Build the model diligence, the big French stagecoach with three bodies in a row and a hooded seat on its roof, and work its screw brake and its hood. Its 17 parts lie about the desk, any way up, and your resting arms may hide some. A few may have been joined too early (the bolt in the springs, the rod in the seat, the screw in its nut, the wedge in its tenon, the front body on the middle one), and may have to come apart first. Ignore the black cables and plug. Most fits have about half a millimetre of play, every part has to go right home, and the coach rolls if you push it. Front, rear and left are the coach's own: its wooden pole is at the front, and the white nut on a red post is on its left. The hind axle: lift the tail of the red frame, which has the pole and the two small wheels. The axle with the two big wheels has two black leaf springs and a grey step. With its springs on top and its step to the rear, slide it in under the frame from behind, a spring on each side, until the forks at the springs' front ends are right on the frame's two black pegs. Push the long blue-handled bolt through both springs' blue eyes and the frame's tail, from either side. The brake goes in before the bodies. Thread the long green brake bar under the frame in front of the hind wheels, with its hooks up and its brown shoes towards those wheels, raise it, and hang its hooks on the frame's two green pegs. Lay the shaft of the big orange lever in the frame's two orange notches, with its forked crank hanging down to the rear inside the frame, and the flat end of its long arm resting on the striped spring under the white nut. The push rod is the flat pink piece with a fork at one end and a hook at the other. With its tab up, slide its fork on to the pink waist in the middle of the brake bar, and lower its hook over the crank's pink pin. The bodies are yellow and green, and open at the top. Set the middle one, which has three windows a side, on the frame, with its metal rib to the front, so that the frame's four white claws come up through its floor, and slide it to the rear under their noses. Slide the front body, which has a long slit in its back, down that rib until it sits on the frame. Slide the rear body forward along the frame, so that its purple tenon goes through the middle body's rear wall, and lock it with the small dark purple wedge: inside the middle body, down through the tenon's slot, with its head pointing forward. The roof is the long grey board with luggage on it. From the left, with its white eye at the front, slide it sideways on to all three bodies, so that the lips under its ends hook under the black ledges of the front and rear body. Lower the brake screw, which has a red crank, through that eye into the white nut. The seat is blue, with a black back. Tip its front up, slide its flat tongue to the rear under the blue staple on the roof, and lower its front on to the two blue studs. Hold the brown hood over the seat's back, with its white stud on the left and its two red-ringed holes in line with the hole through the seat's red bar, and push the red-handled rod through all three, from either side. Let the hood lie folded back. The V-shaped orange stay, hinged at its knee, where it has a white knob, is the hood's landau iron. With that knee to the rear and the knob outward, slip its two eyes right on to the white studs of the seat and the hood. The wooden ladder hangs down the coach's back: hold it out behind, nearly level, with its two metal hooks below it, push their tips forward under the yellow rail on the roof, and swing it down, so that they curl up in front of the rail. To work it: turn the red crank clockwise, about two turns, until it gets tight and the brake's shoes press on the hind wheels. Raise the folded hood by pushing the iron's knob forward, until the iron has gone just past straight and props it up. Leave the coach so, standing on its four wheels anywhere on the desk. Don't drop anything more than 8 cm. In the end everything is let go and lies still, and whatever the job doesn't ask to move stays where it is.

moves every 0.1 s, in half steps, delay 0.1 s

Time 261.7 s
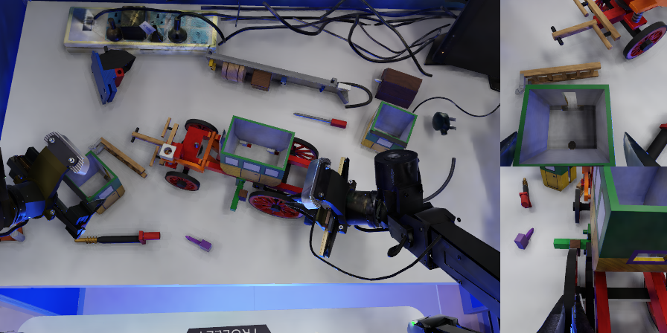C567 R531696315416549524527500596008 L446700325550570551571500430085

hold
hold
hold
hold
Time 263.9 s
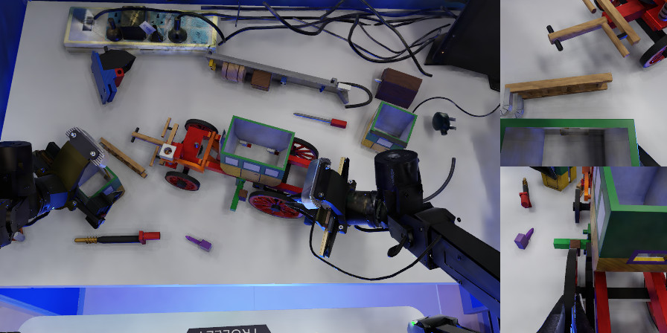C567 R531696315416549524527500596008 L451708331549570551572500431071

L500500500500500500460
L500500500500500500460
L500500500500500500460
L500500500500500500460
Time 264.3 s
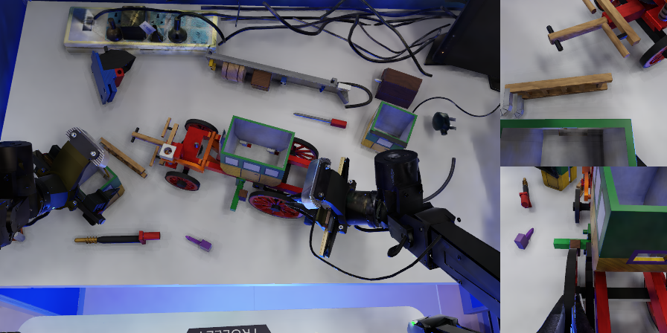C567 R531696315416549524527500596008 L451708331549570551572500431069

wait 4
L500470500
L500442500
L514424512501512502490
L527426519497522503490
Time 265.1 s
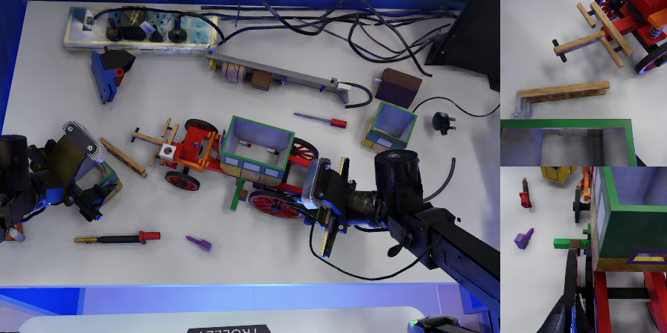C567 R531696315416549524527500596008 L452700332549570551571501430069

L541428523495534506490
L549430522493542504490
L557434520495544504490
L559436515494544502490
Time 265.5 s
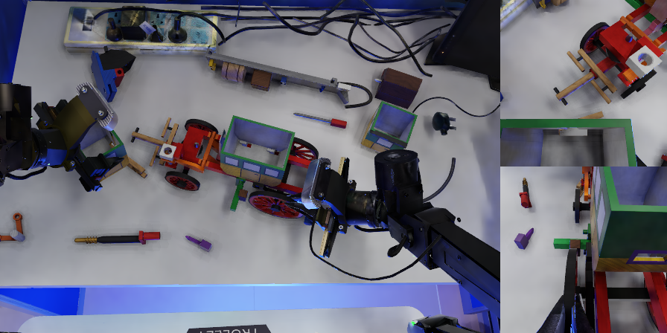C567 R531696315416549524527500596008 L460686340556573538554503416069

L564438509496546501490
L563442505496546499490
L566448498496546499490
L568454495497544497490
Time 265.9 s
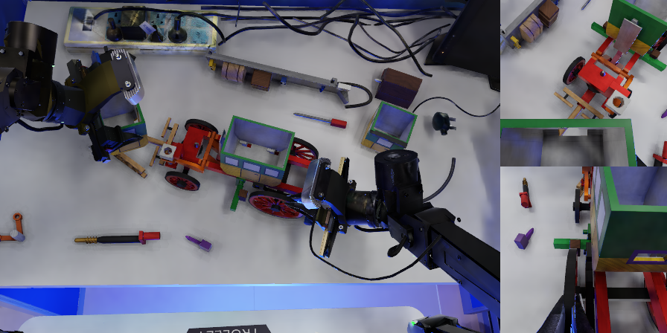C567 R531696315416549524527500596008 L471675344563575520529502404069

L572460490496544495490
L574464487496544495490
L576470480496546495490
L572476475496544493490
